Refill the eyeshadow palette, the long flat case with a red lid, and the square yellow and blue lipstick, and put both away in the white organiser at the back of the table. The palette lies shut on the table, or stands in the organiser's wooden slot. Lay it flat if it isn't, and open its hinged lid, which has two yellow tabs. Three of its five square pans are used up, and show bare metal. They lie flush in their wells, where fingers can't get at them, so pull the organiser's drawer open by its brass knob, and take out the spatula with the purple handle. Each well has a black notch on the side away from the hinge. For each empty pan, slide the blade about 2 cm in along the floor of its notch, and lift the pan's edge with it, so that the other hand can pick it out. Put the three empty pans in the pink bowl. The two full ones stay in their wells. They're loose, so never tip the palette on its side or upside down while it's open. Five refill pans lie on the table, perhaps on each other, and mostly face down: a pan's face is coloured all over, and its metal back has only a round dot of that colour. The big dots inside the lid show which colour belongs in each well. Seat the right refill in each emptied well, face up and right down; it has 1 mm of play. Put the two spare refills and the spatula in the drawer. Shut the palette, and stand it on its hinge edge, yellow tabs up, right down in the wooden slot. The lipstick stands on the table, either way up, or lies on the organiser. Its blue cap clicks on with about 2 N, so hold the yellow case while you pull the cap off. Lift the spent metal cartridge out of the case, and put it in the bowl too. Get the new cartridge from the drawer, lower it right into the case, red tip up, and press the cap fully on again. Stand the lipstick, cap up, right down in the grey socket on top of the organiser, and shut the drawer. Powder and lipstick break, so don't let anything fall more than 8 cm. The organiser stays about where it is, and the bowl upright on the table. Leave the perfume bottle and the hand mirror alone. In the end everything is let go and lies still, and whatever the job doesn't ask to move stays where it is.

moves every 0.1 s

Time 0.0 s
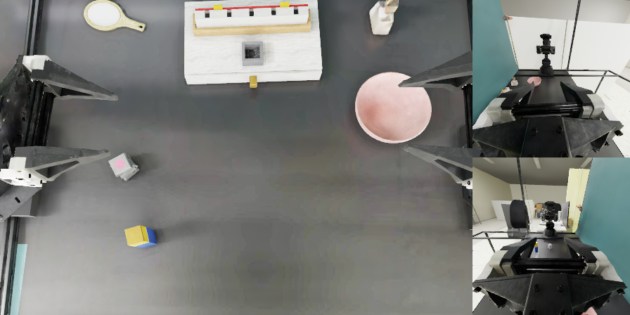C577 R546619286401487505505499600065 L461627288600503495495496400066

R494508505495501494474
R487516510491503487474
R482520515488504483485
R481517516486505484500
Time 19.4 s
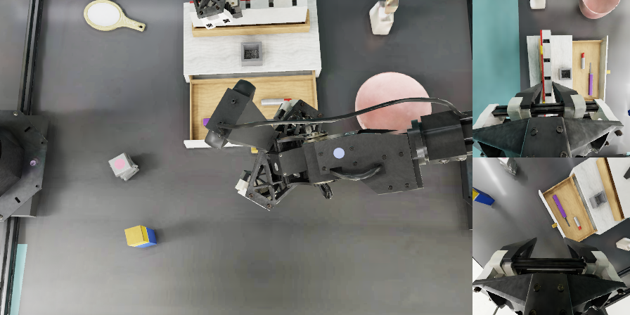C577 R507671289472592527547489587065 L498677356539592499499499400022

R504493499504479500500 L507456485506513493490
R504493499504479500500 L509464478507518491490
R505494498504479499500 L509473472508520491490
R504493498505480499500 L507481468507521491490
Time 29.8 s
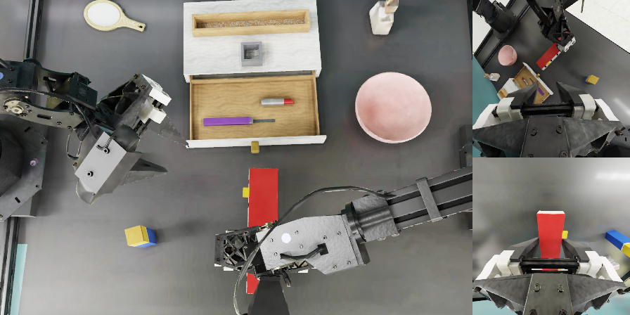C577 R506693250496600499400496503048 L475656283560578485439533428045

R501534487502499493490 L486511487498486504500
R501532492501499497490 L484513486497483504500
R498519499 L482514483497482503500
R498508503 L482514483497482502500
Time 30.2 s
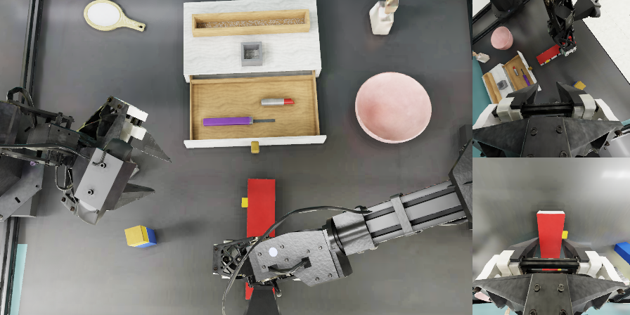C577 R505701248499600500400499503048 L469659277559580493457523413045

R501504504 L482513483498483501500
R502503502 L481514483498483501500
R501503502 L480514482499483500500
R502503503 L480514482499482499500
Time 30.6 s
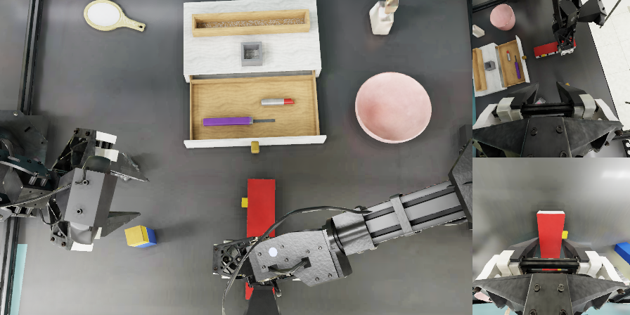C577 R505701248499600500400499503048 L461663270559581502482515403045

R502503502 L480515482499483498500
R502503502 L480515482498483497500
R501503502 L480516482498483497500
R500502503 L482515484499485496500
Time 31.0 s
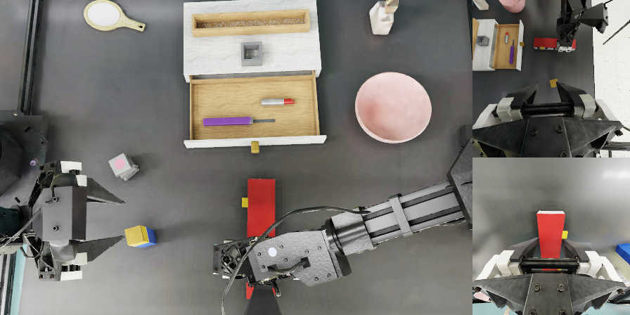C577 R505702249500600500400500502048 L454666262561579509508505400045

L488512489502491497500
L491512492502493497500
L493513495501492496500
L494512494501493496500
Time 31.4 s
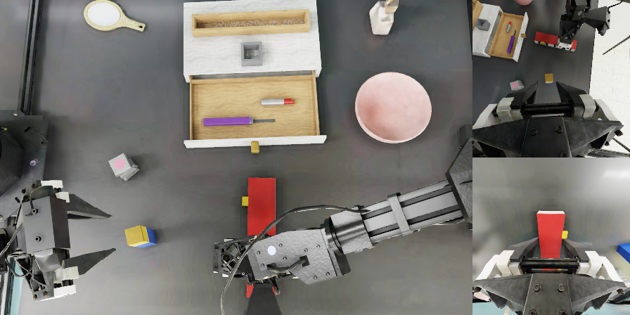C577 R505702249500600500400500502048 L449669258562577513522499402045

L495511494502495497500
L497509498503497498500
L501509501504499498500
L505510502504500498500
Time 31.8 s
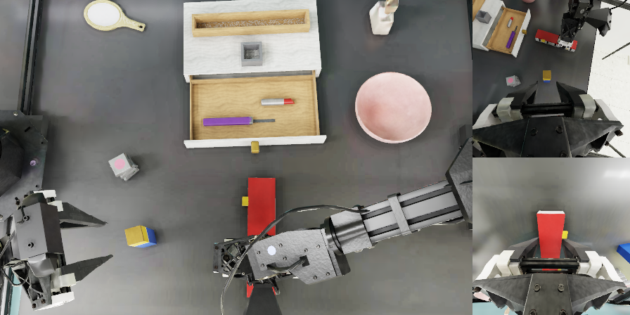C577 R505702249500600500400500502048 L448672256563576515527497404045

L506511503504500499500
L506511503504500499500
L506510503504501499500
L505508504504501500500
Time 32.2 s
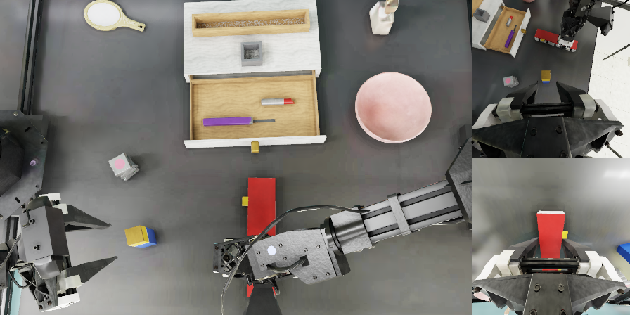C577 R505702249500600500400500502048 L449674255564575516528496404045

L504505505504501500500
L504504505504500500500
L503504505504500500500
L503504506504501500500
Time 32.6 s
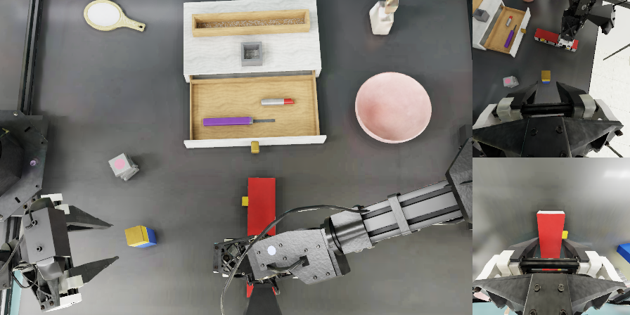C577 R505702249500600500400500502048 L449674256564575516528498404045

L503502504503501500500
L502502503
hold
hold
